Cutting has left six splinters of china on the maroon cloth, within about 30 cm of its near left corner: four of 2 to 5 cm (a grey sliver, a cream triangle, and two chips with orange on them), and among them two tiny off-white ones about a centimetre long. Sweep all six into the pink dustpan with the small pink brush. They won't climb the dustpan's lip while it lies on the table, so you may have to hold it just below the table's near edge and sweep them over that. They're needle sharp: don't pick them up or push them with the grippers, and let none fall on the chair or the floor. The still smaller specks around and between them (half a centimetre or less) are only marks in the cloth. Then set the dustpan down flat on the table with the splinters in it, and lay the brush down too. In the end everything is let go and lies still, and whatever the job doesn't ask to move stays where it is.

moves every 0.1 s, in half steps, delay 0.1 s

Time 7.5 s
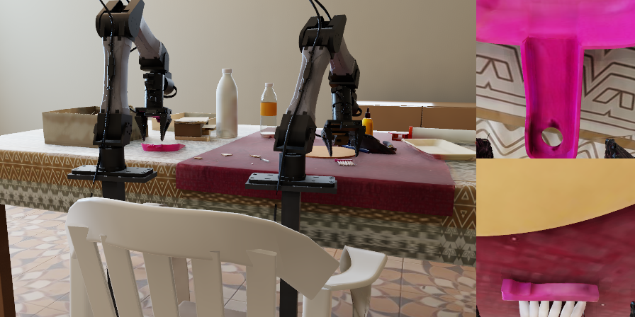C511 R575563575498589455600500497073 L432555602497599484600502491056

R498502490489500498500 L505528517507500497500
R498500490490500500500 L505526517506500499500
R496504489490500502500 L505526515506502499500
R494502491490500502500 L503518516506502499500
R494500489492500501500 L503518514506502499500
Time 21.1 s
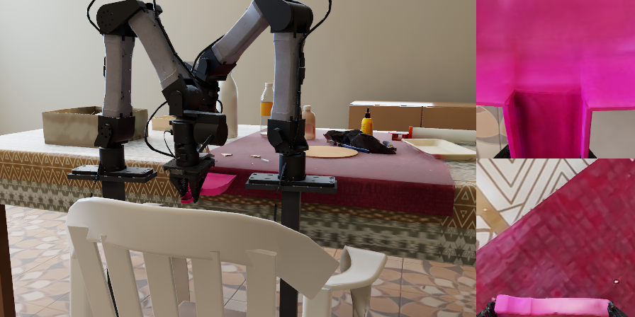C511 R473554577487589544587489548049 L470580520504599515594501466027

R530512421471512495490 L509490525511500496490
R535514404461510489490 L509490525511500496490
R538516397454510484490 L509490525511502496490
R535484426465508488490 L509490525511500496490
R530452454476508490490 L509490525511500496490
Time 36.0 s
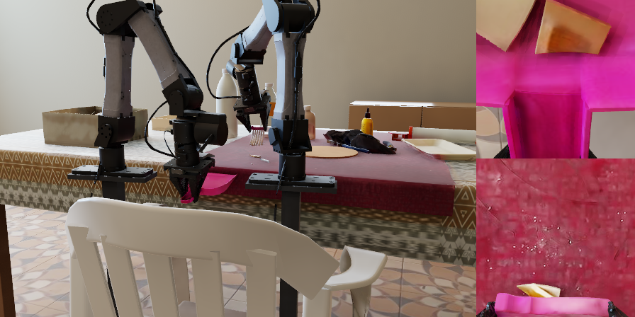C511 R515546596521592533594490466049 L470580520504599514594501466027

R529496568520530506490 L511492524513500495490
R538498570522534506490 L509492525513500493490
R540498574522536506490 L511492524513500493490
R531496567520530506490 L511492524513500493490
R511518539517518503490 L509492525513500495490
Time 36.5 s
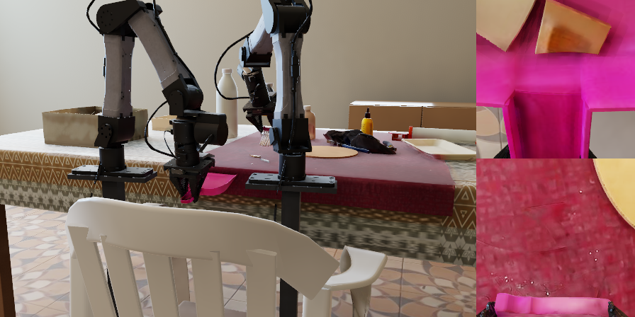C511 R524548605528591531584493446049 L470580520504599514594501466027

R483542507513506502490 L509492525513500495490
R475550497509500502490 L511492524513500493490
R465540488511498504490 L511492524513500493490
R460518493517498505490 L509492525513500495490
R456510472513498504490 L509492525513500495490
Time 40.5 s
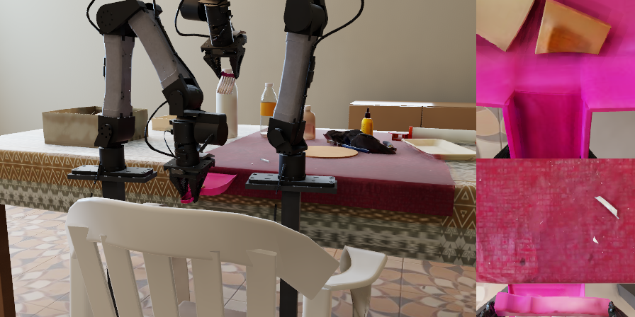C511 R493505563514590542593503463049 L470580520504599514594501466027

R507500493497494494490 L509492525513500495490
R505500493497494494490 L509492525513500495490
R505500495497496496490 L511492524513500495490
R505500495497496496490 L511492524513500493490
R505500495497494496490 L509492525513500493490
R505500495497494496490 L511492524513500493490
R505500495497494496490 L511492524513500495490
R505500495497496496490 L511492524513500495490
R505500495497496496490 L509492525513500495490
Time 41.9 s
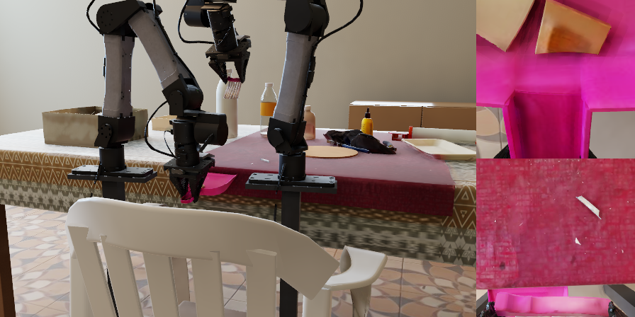C511 R498510563522590538591496458049 L470580520504599514594501466027

R530552531514532512490 L511492524513500493490
R526546530514530512490 L509492525513500495490
R526550532514532512490 L509492525513500495490
R529554533514532512490 L509492525513500493490
R526548530514530510490 L509492525513500495490
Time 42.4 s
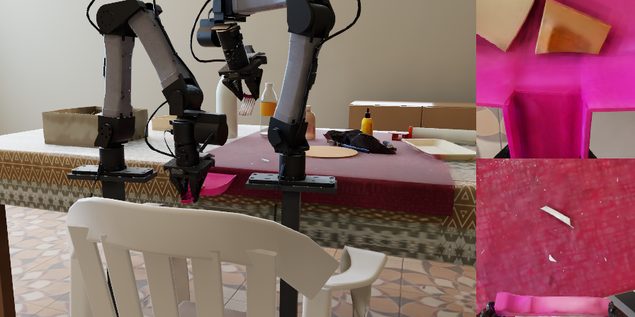C511 R508521565530590532581494441049 L470580520504599514594501466027

R524554530514528508490 L511492524513500493490
R522558532511528506490 L511492524513500493490
R528564531509530504490 L511492524513500493490
R533568533509532504490 L509492525513500495490
R535574534511534504490 L509492525513500495490
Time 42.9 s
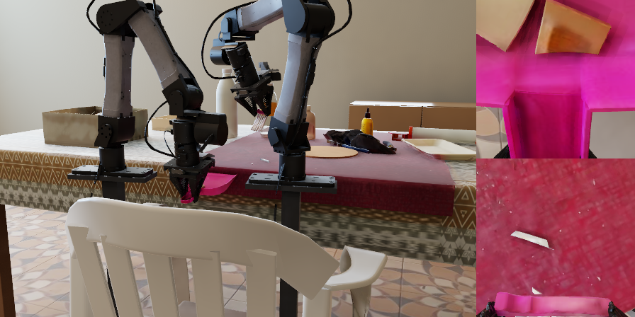C511 R517532568536590526568493427049 L470580520504599514594501466027

R528564531511528504490 L509492525513500495490
R529564533513530504490 L511492524513500493490
R533566534513532504490 L511492524513500493490
R530560531511528504490 L509492525513500495490
R504564520511516504490 L509492525513500495490
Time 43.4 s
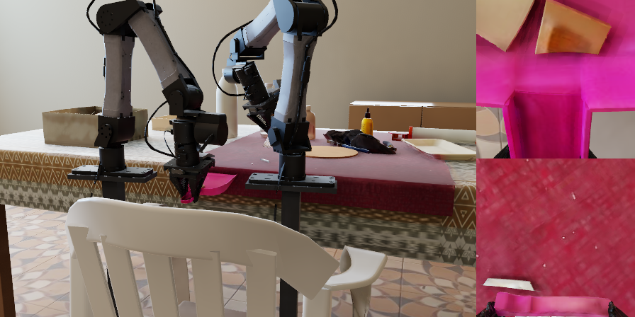C511 R526545571542589517551493414049 L470580520504599514594501466027

R474566511513504506490 L509492525513500495490
R460562495507502503490 L511492524513500493490
R452550485503502504490 L509492525513500495490
R437526481503504506490 L509492525513500495490
R426512473504504509490 L511492524513500493490
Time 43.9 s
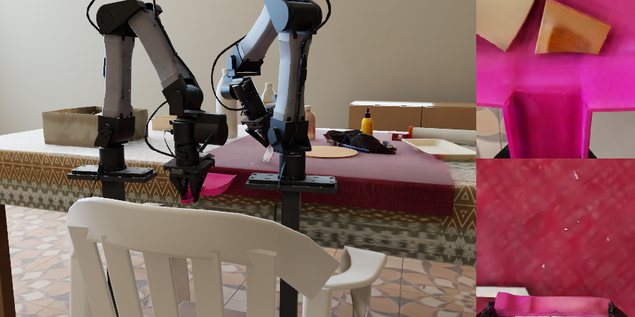C511 R522554570543589516548492413049 L470580520504599514594501466027

R414508465501504508490 L509492525513500493490
R411506458500506508490 L509492525513500495490
R431506460497506505490 L509492525513500495490
R435506457493496505490 L511492524513500493490
R431508456489482506490 L511492524513500493490
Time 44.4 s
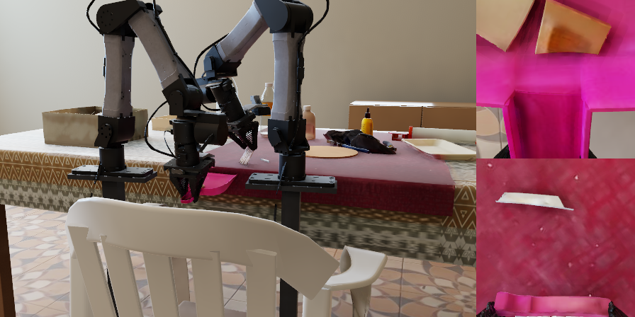C511 R507554566540589520552496414049 L470580520504599514594501466027

R436508461489480504490 L509492525513500495490
R430510464487474507490 L511492524513500495490
R427512467485472509490 L511492524513500495490
R427512467486472511490 L511492524513500493490
R457468480491480508490 L509492525513500495490
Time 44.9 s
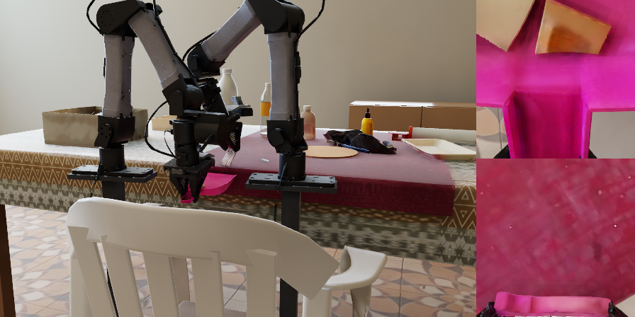C511 R494555561534591524564495424049 L470580520504599514594501466027

R488422492498490502490 L509492525513500495490
R527426513502498502490 L511492524513500493490
R560448525504502501490 L509492525513500495490
R581480530504504497490 L509492525513500495490
R589494532501502494490 L511492524513500493490
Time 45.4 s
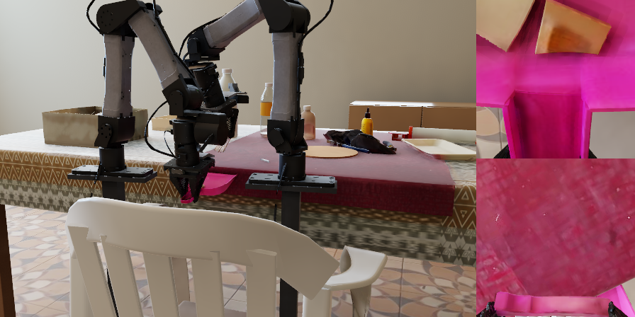C511 R493545564529592526566501425049 L470580520504599514594501466027

R584496533501500494490 L511492524513500493490
R576492539503498495490 L509492525513500495490
R571492544507498497490 L509492525513500495490
R570496546508498499490 L509492525513500493490
R568500546510498498490 L511492524513500493490
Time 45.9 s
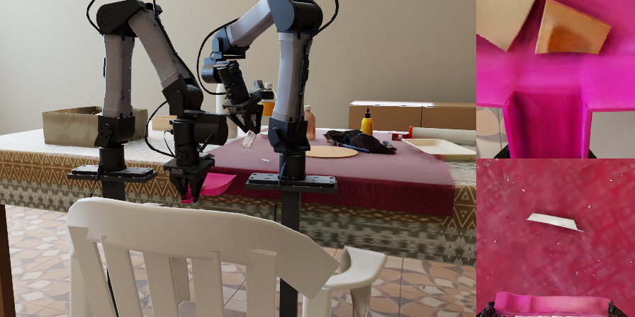C511 R511543571535591522560497420049 L470580520504599514594501466027

R566510549508496499490 L511492524513500495490
R563518551506496499490 L509492525513500495490
R561524552504496499490 L511492524513500493490
R561524556506496501490 L511492524513500493490
R561530556506496501490 L509492525513500495490
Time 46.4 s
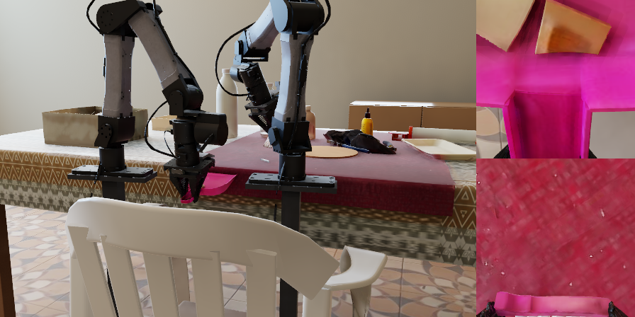C511 R527545578538590520554496416049 L470580520504599514594501466027

R557530556507496503490 L511492524513500493490
R522546539508494500490 L509492525513500493490
R488560523510492500490 L509492525513500495490
R463562497506492499490 L511492524513500493490
R456550484502494500490 L511492524513500493490
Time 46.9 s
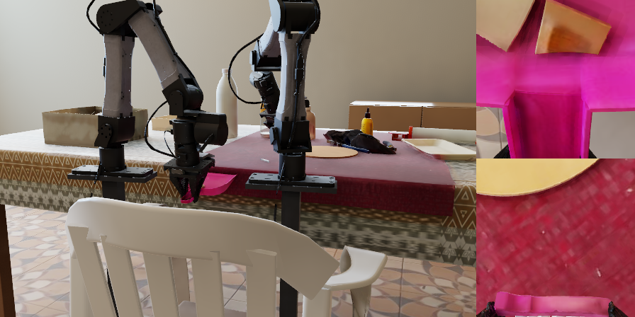C511 R536552582540590518552494415049 L470580520504599514594501466027

R448524481 L509492525513500495490
R443510476506502499490 L509492525513500495490
R425508471507502503490 L509492525513500493490
R422504462506502501490 L511492524513500493490
R439502467504506501490 L511492524513500495490
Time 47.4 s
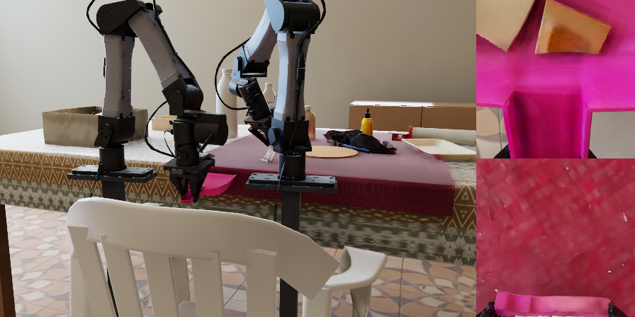C511 R524554578539589522557495418049 L470580520504599514594501466027

R440502462502506502490 L509492525513500495490
R437504459500506502490 L509492525513500495490
R440504462 L511492524513500493490
R437506457499502504490 L511492524513500493490
R436506451495502505490 L509492525513500495490
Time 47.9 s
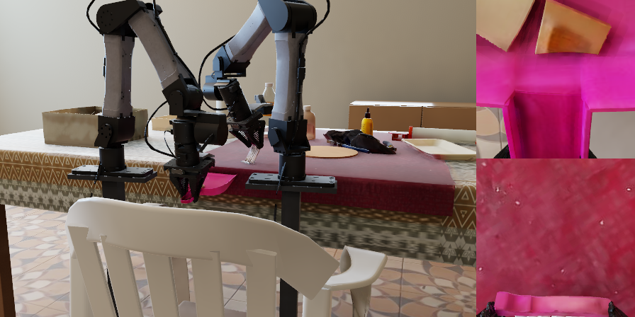C511 R511554572539589525559497419049 L470580520504599514594501466027

R435508449493500507490 L509492525513500495490
R429508448491494508490 L511492524513500493490
R429510446489488508490 L509492525513500495490
R440510454489488506490 L511492524513500495490
R440510452485486507490 L509492525513500495490
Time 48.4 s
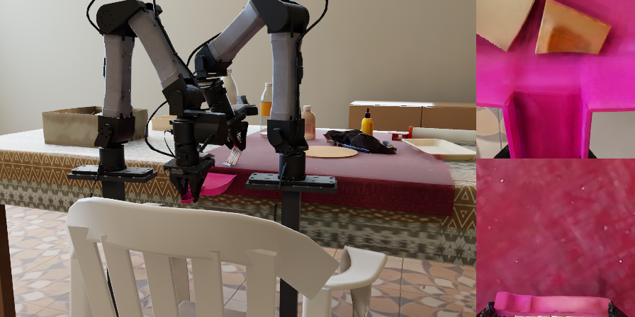C511 R497554565535590527565498424049 L470580520504599514594501466027

R435510449483484505490 L511492524513500493490
R442510452483486505490 L511492524513500493490
R468466471491490504490 L511492524513500493490
R499422492498496502490 L509492525513500495490
R516384497502488502490 L509492525513500495490
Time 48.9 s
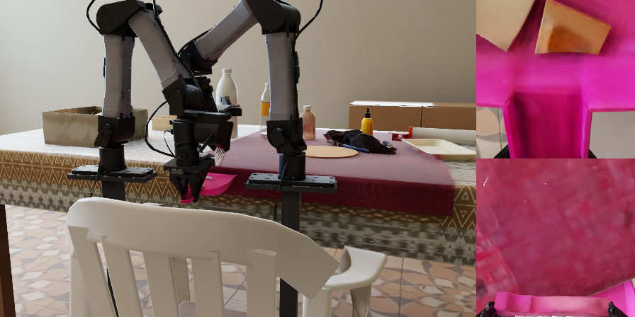C511 R487553560529592526573496431049 L470580520504599514594501466027

R528366497504476499490 L511492524513500493490
R542362494505466493490 L511492524513500493490
R550366497504462487490 L509492525513500495490
R550370497501458486490 L511492524513500495490
R550370497501458486490 L511492524513500493490
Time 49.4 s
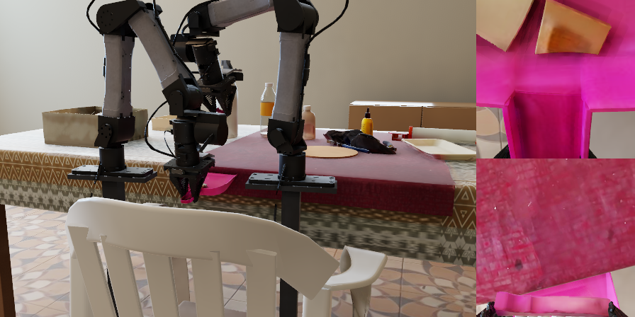C511 R488527562521591535581503442049 L470580520504599514594501466027

R542384496502458487490 L511492524513500493490
R536396495502460487490 L511492524513500495490
R526432495498468490490 L511492524513500495490
R515460495497476493490 L511492524513500493490
R515486491496484491490 L509492525513500493490
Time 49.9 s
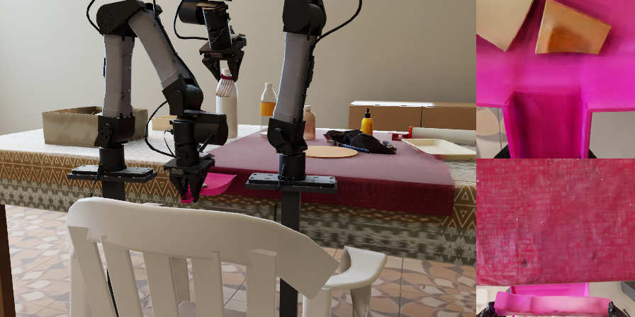C511 R492507563515590541591503460049 L470580520504599514594501466027

R512494490497488493490 L511492524513500495490
R510496490497492494490 L509492525513500495490
R508494490497494496490 L511492524513500493490
R509494492 L509492525513500495490
R509494492 L509492525513500495490
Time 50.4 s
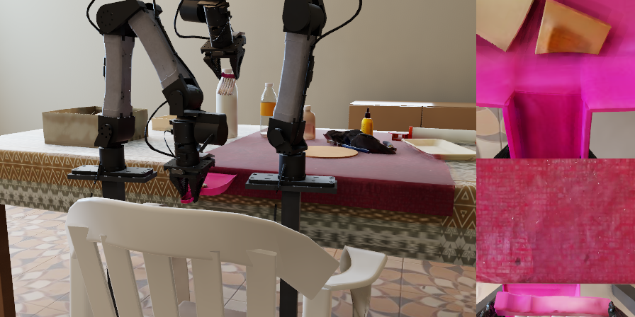C511 R493506563516590541593500464049 L470580520504599514594501466027

R509496492 L511492524513500493490
R508496490 L509492525513500493490
R509496492 L509492525513500495490
R509496492 L511492524513500493490
R509496492 L511492524513500495490
R509496492 L511492524513500495490
R509496492 L511492524513500493490
R532512496493494503490 L506494511513500493490
R557530501485490507490 L502496500513500493490
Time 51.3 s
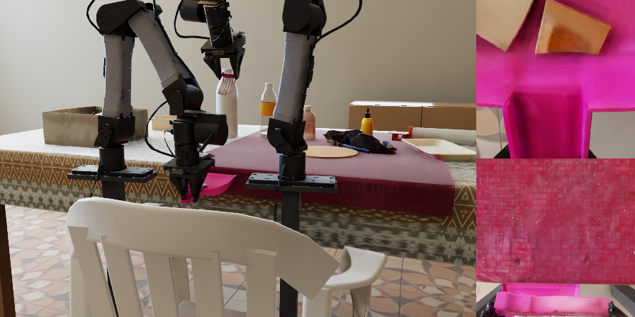C511 R493506563516590541594500465049 L470580520504599514594501466027

R568544504479488510490 L500498490513500493490
R553550510480484514490 L500480492511498496490
R534552520481478518490 L497462493
R530554527483476517490 L496446491500496502490
R529554533483474519490 L499430496
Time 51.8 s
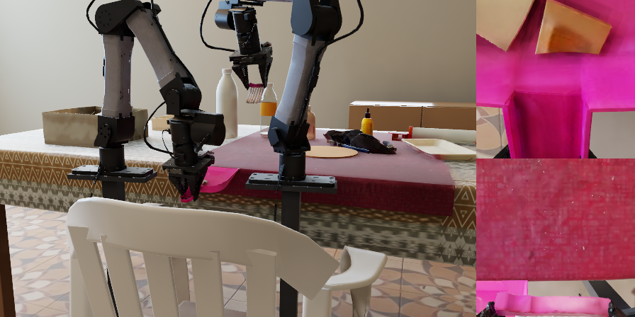C511 R513513562518595525593493464049 L470578521507598520593501464027

R527556536485474519490 L500426500
R528558540485474519490 L495426507497496505490
R511546539491476516490 L493444505497498507490
R518546539493476516490 L498444521497500507490
R528550542491478516490 L502442534497500507490
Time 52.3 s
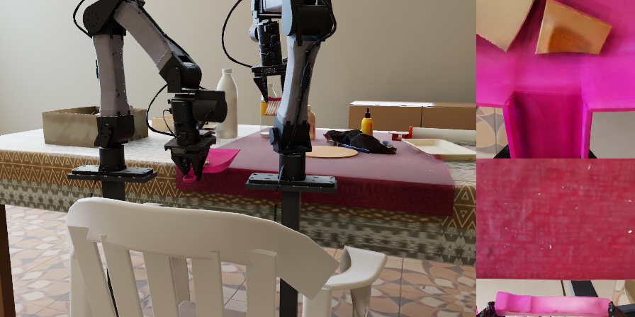C511 R525522564512599511595491471049 L472566523508598520594499465027

R545558542489480516490 L510434545495500505490
R526546540495482515490 L509446525494504503490
R527542546499480514490 L509460527493508507490
R536538550499480514490 L511472537492508512490
R555544557496482513490 L517470550488506512490
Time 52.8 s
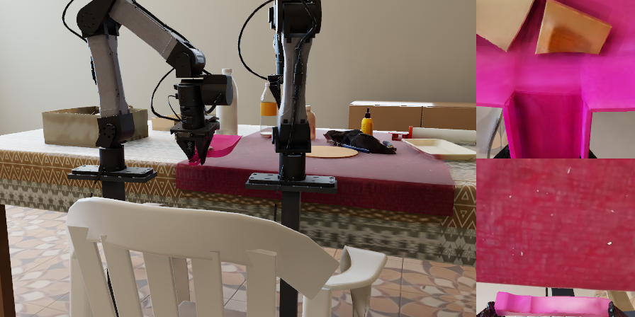C511 R535528566508600500597493477049 L474558533506598521595501467027

R563548555496482509490 L529478547485506507490
R563544555497480507490 L538488538480510502490
R567542553499480504490 L545498532478512500490
R554536549500484502490 L546500518479512496490
R559540544498484502490 L554500518478512494490
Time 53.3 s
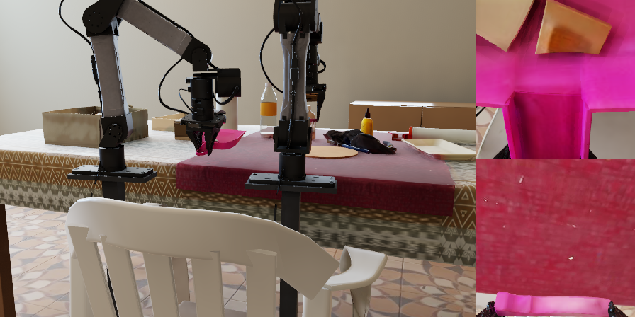C511 R549537568503599486598494484049 L477555548501598519595505470027

R567544542494484501490 L557502524478510492490
R579554542490486502490 L562504537476508492490
R560546538496488501490 L555502522480508490490
R560546527491486504490 L547504524477508494490
R565546518483486507490 L540506531474508501490
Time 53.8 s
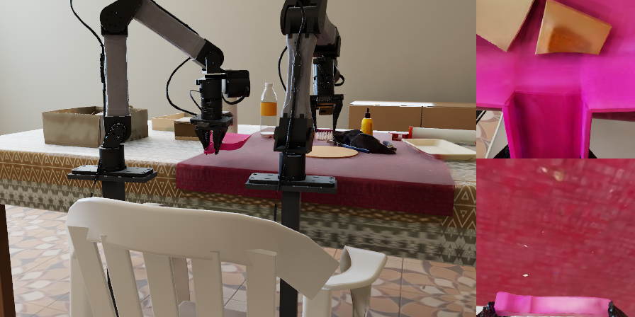C511 R561544571502597475599496490049 L481557558499599512595505469027

R564546514479488508490 L537506532472506503490
R556556506473488509490 L531510525468506504490
R543552502473488507490 L528510507464508505490
R537550503475490507490 L530510498464506503490
R526542499479494506490 L527506491467504500490
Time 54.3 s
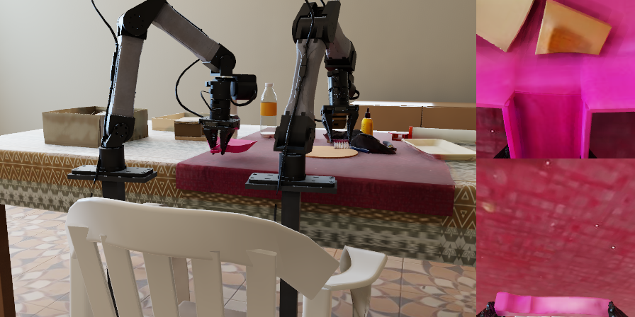C511 R572551573500593464600498496049 L485559569495600504594506468027

R512540498480496504490 L521506482473504499490
R500538498482498503490 L520506476475502499490
R494538499482500503490 L520508476477502498490
R492536500484502503490 L522508477479500496490
R490532500486502503490 L523506479481500495490
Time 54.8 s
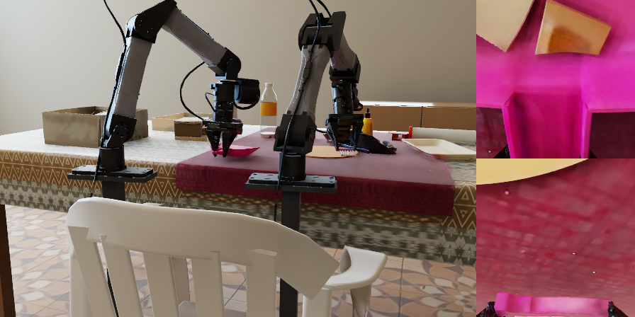C511 R577558574500589454600499499049 L486561571492600495594506465027

R488528500488502502490 L523504479483498495490
R486528501492504501490 L523502479485498495490
R486530503494504501490 L522500477485498495490
R486532503496504503490 L522498477485498495490
R488530502 L522498477485498495490
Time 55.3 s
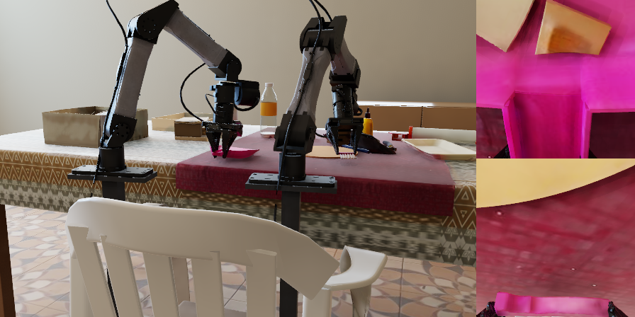C511 R577560574500587451600499499049 L486562571492599494593506465027

R488528502 L522498477485498495490
R488528502 L522500477485498495490
R488528502 L523500479485498495490
R489528504 L519500480487498496490
R489528504 L515498481489498496490
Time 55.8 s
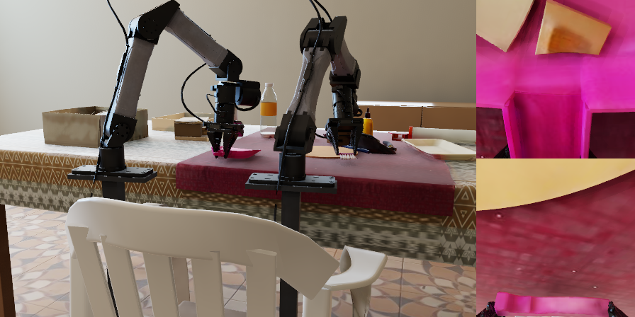C511 R577560574500587451600499499049 L487562571492599492593504465027

R488528502 L515498481489498496490
R488526502 L515498481489498496490
R489526504 L513498481489498498490
R489526504 L513498481489498498490
R489526504 L513498481489498498490
R489526504 L513498481489498498490
R489526504 L513500481489498496490
R489524504 L512500486491498498490
R491518506 L510500486491498498490
R493510503 L510500486493498497490
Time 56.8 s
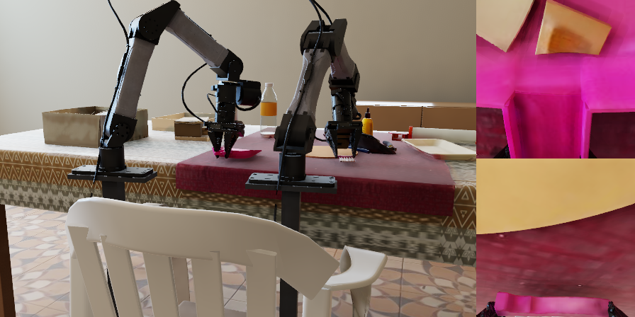C511 R576562574499586449600500499049 L487562570493599490594503465027

R494508501 L510500486493498497490
R494508499 L510500486493498497490
R494508499 L508500488494498499490
R494508499 L508500488494498499490
R494508499 L506500491494498499490
R494508499 L506500491494498499490
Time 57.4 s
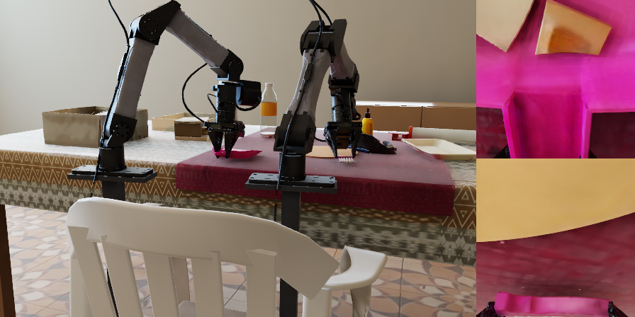C511 R576563574500586449600499498049 L488562570493599489594503465027

R494506501 L506500491
R496504503 L506500491
R496502503 L504500491
L505500493
L503500493
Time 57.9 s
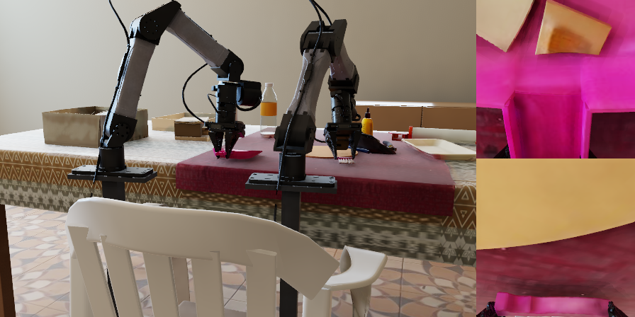C511 R576563574499586449600500498049 L488562570494599488594502465027

L503500493
L503500493
L503500495
L503500495
L503500495
L503500495
L501500496
L501498496
L501498496
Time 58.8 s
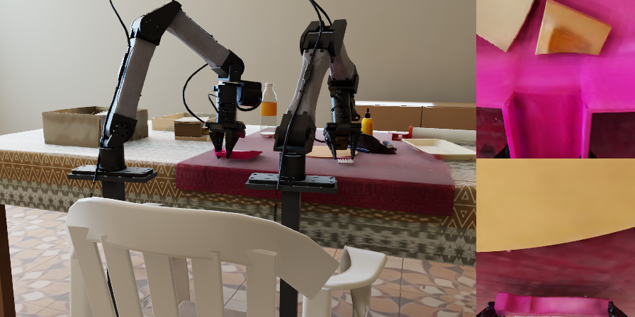C511 R575564574499586449600500498049 L488562569494599487594501465027

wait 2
R500502500 L502504498
R500506498 L502508498
R500506500500500498519 L502508498500498500525
R500504500500500498520 L502506498500498500525
R502502502502500498518 L502504498502498498521
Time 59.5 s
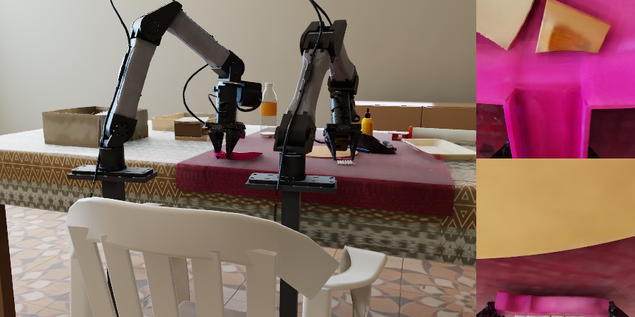C511 R575564574499586449600500498058 L488563569493599487594502465039

L502504498
L502504498
L502504498
R502496500 L502504498
R497456496517500503500 L500460502513498495509
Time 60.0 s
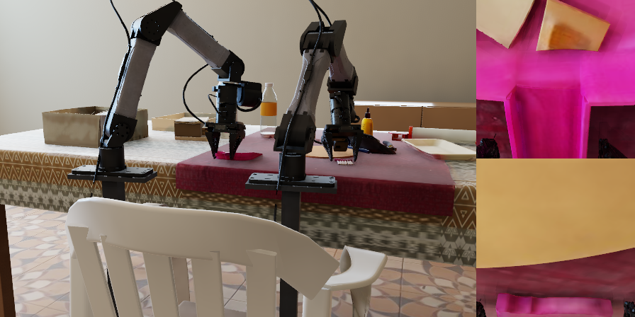C511 R575565574499586449600500498067 L488563569493599487594502465050

R493414495533500504500 L497414505527498493509
R496384499545500502507 L499382516540500486506
R503368507551498499507 L500366531548500485500
R507404507536498499505 L499396539542498488500
R502446500521496502500 L496430535534496496500
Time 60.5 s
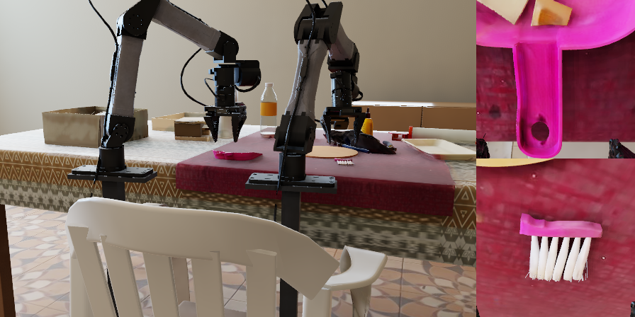C511 R574551574500595468600499496073 L490548570503600502594498465059

R500470500509496504500 L491458528524496499500
R502474500509496502500 L494462523522498500500
R506472499508496500500 L501458524522500496500
R506470501508498499500 L504454524521500494500
R506470501508498499500 L506454523519500492500
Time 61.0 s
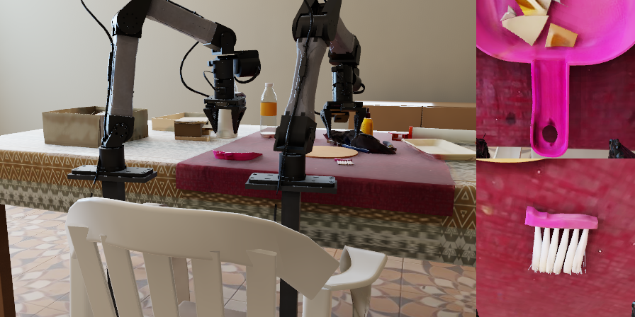C511 R574548575499596472600500497074 L490544572502599512594502466059

R506470501508498499500 L506458523519500490500
R506470501508498499500 L504462520517500493500
R506470501508498499500 L503466518515500493500
R506470501508498499500 L505470515513500493500
R506470501508498499500 L505470515513500493500
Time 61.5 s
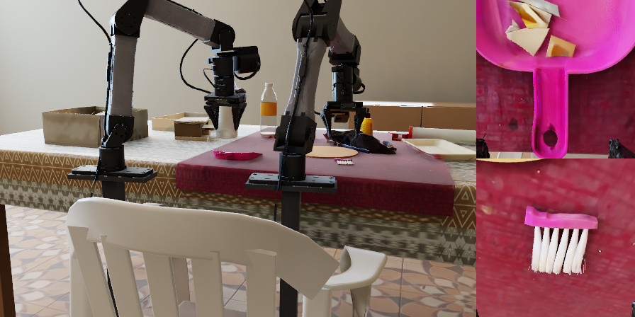C511 R574548575499596472600500497074 L491542574504599515594502466059

R506470501508498499500 L505470515513500493500
R504476499506498499500 L505470515511500494500
R500486498 L505470513511500494500
R498496498 L505470513511500494500
L505470513511500494500
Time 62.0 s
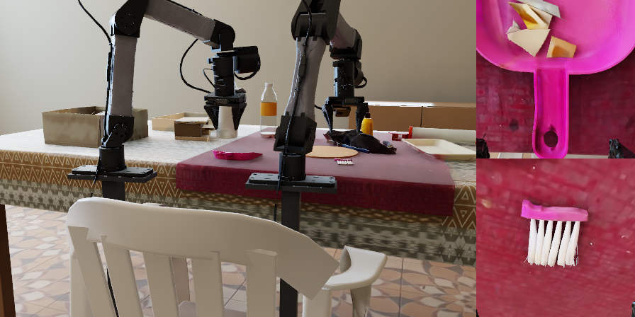C511 R575545575500597475600499498074 L491542574504599516594502466059

L505470513511500494500
L505470513511500494500
L504474511511500494500
L501482508507500497500
L499494504
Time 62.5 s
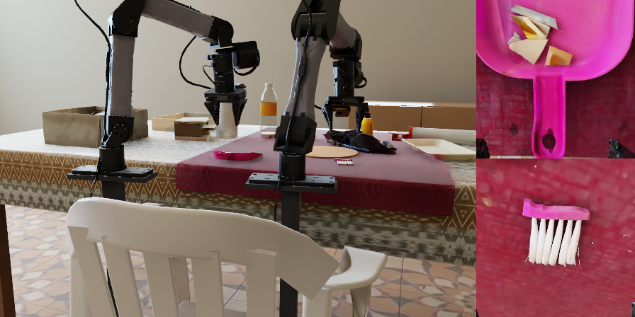C511 R575545575500597475600500498074 L491539575506598520594501466059

hold
hold
hold
hold
hold
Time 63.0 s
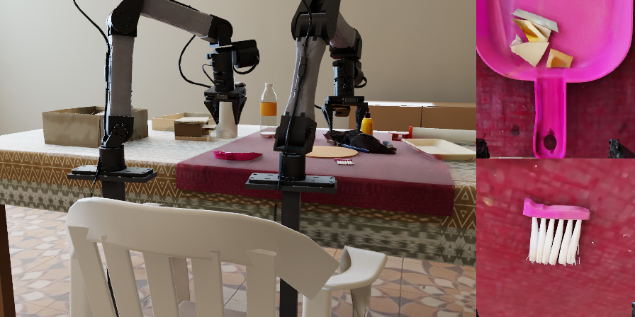C511 R575545575500597475600500498074 L491538575507598521594501466059

hold
hold
hold
hold
hold
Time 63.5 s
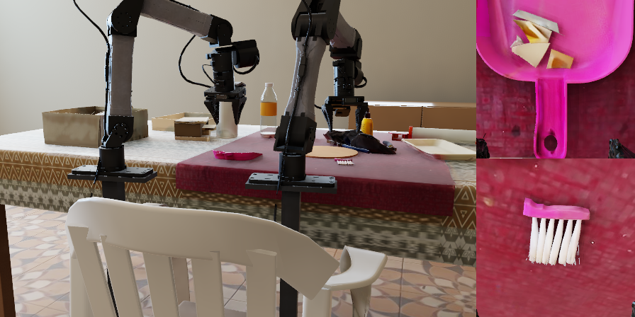C511 R575545575500597475600500498074 L491538576506598521594501466059

hold
hold
hold
